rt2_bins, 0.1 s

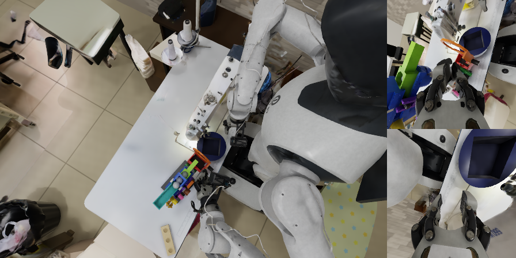R 176 28 129, -16 20 -97, 91 41 -7, 45. L 207 283 234, 53 -66 -54, -83 -28 -48, 0. Camera 237 308 1017, 12 -21 -97, -87 -50 0

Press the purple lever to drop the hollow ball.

0 128 128 128 128 128 128 157 128 128 126 128 128 128 255
